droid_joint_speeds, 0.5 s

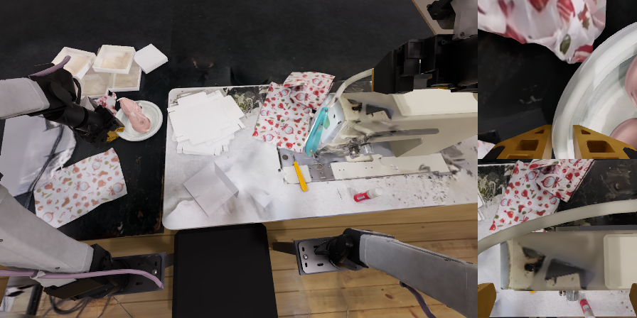R joints -13 78 98 -84 -6 -10, 277 -314 321, 47 0 -88, -1 -100 -1, 94. L joints 14 115 72 -36 14 -27, 396 330 16, 24 -18 -95, 60 -74 29, 13. Camera 53 3 568, 38 -7 -92, -8 -100 4

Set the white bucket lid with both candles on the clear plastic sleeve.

[0.00, 0.00, 0.00, 0.00, 0.00, 0.00, 0.00, 0.04, -0.36, -0.07, -0.34, 0.03, 0.15, 1.00]
